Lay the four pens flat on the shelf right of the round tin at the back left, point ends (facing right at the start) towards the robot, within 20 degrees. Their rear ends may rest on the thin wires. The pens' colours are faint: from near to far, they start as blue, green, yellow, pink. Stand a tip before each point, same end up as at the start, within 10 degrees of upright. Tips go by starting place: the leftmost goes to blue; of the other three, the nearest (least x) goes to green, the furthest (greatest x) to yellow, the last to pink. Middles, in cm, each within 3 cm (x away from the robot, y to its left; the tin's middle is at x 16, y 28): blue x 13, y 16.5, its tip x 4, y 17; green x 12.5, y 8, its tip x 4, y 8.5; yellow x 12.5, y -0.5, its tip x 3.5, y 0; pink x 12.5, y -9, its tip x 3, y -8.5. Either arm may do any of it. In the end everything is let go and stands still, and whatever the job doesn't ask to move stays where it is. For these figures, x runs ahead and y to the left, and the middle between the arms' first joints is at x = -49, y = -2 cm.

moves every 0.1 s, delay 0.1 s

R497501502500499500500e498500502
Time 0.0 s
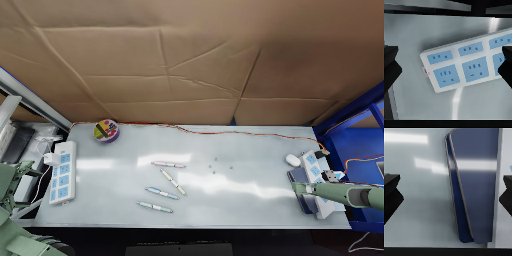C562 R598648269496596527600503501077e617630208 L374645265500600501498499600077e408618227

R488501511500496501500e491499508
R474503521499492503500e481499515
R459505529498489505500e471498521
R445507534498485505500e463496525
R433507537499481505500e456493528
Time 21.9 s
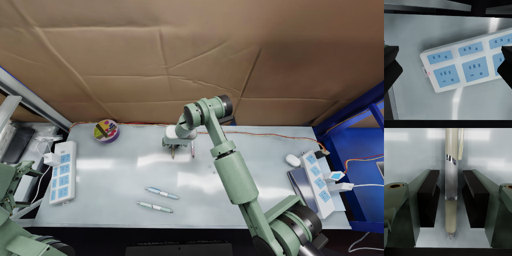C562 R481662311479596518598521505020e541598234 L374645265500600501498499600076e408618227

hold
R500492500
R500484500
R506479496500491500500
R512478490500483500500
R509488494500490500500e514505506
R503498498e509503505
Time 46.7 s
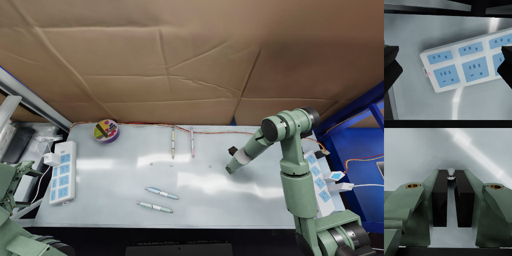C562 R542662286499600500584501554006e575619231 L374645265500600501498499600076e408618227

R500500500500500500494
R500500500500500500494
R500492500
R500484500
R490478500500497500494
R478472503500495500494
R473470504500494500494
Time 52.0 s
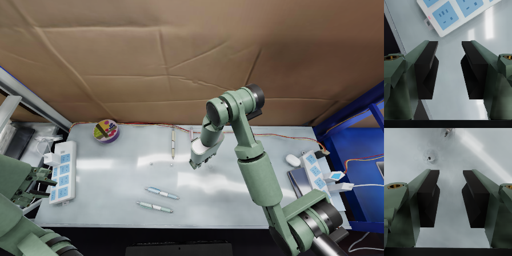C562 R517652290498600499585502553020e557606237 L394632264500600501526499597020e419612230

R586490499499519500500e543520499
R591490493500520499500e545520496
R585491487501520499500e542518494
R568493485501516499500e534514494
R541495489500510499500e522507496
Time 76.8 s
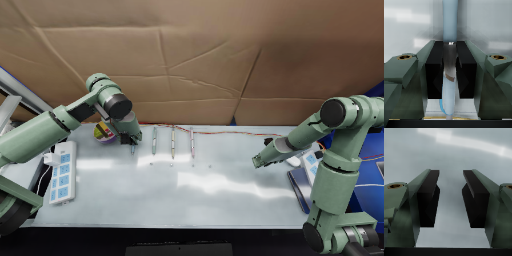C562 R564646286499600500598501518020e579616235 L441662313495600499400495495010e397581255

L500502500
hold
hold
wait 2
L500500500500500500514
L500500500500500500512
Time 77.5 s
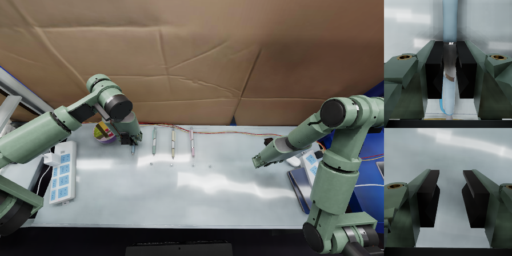C562 R564646286499600500598501518020e579616235 L441662313495600499400495495010e397581255

L500500500500500500511
hold
hold
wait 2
L500492500
L500484500
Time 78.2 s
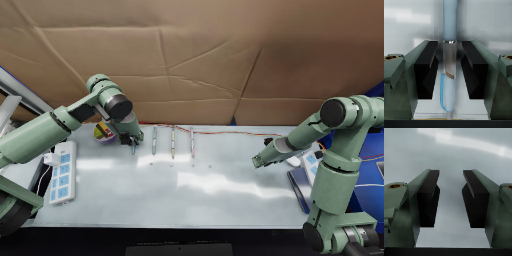C562 R564646286499600500598501518020e579616235 L440662313495600499400494495021e397580255

L508481497500509500500
L515478496500517500500
L511487497500510500500
L504496500
hold
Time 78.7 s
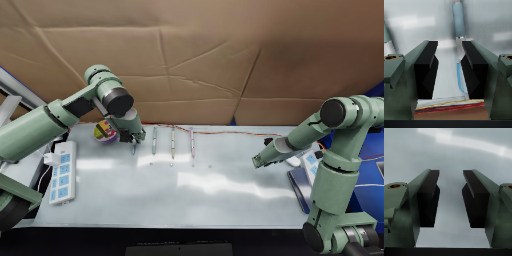C562 R564646286499600500598501518020e579616235 L445654312495600500401495509021e399577256

hold
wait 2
L522503498502507498500e511501498
L580509490506523494500e540502491
L642513473511539490500e570502480
L599507478508526493500e548501485
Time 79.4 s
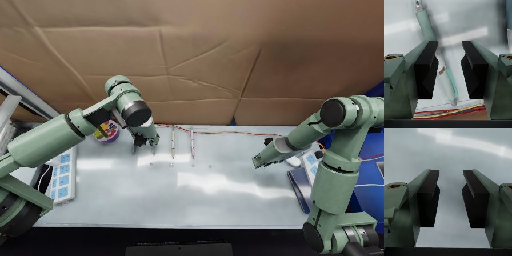C562 R564646286499600500598501518020e579616235 L476658308504600509408500540021e411578252

L604502465509527493500e549500479
L629500451513536491500e560499470
L611497448510530491500e549499472
L543498477504512497500e519500488
L507499496
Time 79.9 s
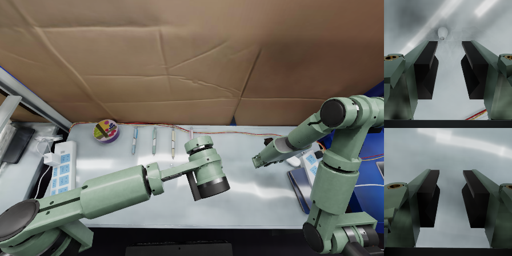C562 R564646286499600500598501518020e579616235 L523658291522596518434501575021e434578243

hold
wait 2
L500501500
L499502499
L499502499
L499502499e494490507
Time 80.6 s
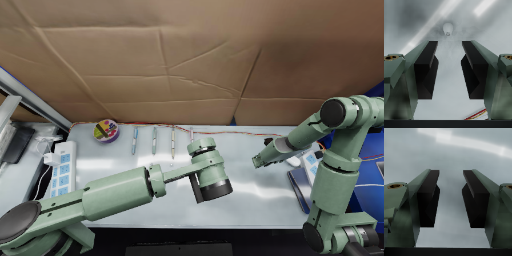C562 R564646286499600500598501518020e579616235 L522658291521596519434500575021e435577243

L499502499e494488509
L498500501
L499501500
L500502499
L500503500e498491504
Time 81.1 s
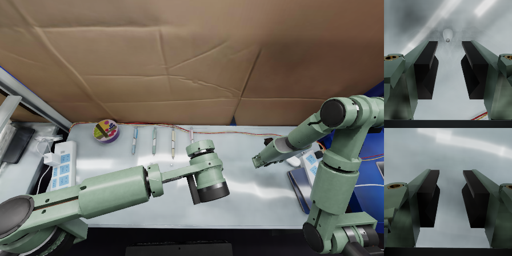C562 R564646286499600500598501518020e579616235 L522659291521596519434500575021e433575245

L500503500e498489505
L499501502
hold
L500501500
L500502500
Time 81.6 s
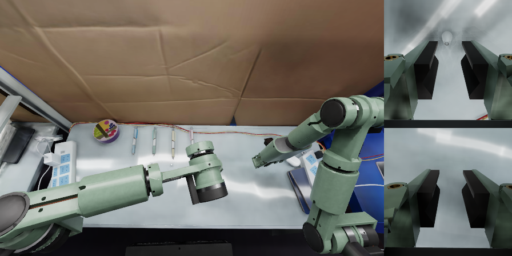C562 R564646286499600500598501518020e579616235 L521660291521596519434500575021e433572246

L500503500e499491503
L500503500e499490504
L500501501
hold
L500502500
L500503500
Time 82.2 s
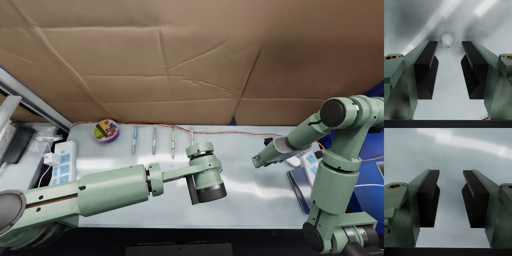C562 R564646286499600500598501518020e579616235 L521661291521596519434500575021e433570246

L500503500e500493502
L500502500e500491503
L500501501
hold
hold
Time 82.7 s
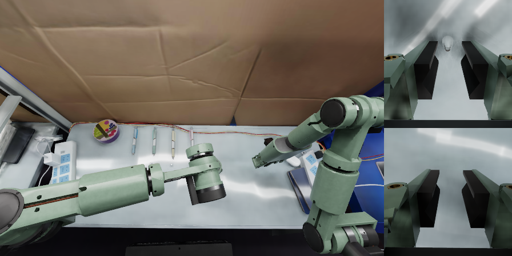C562 R564646286499600500598501518020e579616235 L521662291521596519434500575021e433568247

hold
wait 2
L500501500500500500479
L500500500500500500479
L500500500500500500488
L500500500500500500494
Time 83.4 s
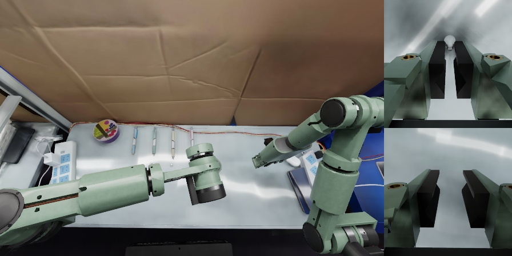C562 R564646286499600500598501518020e579616235 L521662291521596519434500575007e433568247

L500500500500500500494
L500500500500500500494
L500492500
L500484500
L486472502500492499494
L471465504500483500494
L464462507501481501494
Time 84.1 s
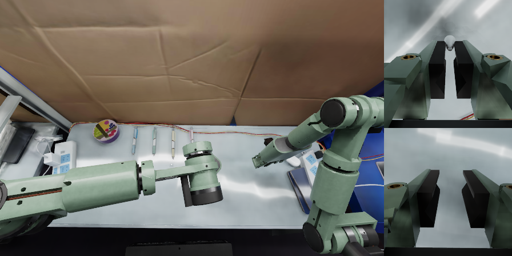C562 R564646286499600500598501518020e579616235 L516652291519596521425501566007e428563251

L465461505501482500494e471470518
L480477504500491500494e482480510
L494492503
hold
hold
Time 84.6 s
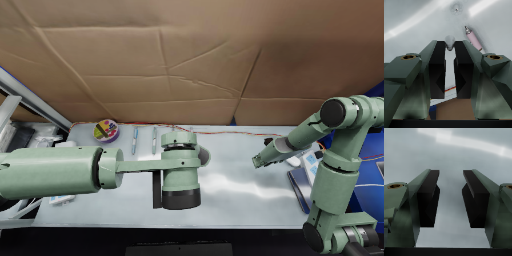C562 R564646286499600500598501518020e579616235 L507642292515596524416500554007e419555256

hold
L500501499e499503500
L500502497e497509500
L500503494501501499494e495518499
L499504492501502499494e492527499
L497505492501502499494e492534496
